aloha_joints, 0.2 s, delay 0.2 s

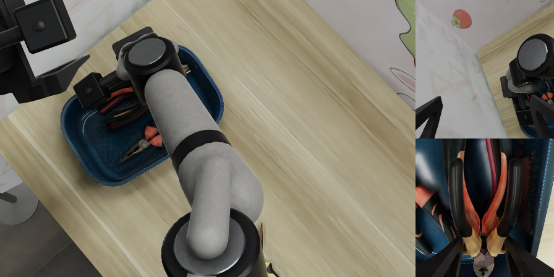R joints -71 -25 -101 -53 -5 -1 -58, 352 233 48, 3 0 -100, 23 97 1, 43. L joints -139 107 -118 -141 76 47 9, 279 255 371, 79 2 -61, -30 -85 -43, 89. Camera 218 -56 1017, 14 16 -98, 75 -66 0
[-2.433, 1.873, -2.062, -2.465, 1.318, 0.823, 0.165, 0.99, -1.247, -0.441, -1.765, -0.930, -0.089, -0.024, -1.016, 0.48]

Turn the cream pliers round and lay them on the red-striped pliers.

[-2.433, 1.873, -2.062, -2.465, 1.318, 0.823, 0.165, 0.99, -1.514, -0.205, -1.714, -1.161, -0.131, -0.339, -0.966, 0.00]
